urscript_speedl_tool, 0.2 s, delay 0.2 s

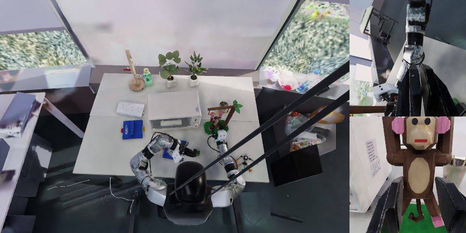R 237 1035 494, -16 -7 98, 99 0 16, 32. L 88 917 270, 88 37 -31, -47 78 -41, 0. Camera 1137, -1 88 47, 100 1 0

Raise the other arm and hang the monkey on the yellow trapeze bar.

speedl(in_tool([-0.002, 0.002, 0.002, 0.00, 0.00, 0.00]), a=5) # right
rq_move(255) # right
speedl(in_tool([0.000, 0.000, 0.000, 0.00, 0.00, 0.00]), a=5) # left
rq_move(255) # left
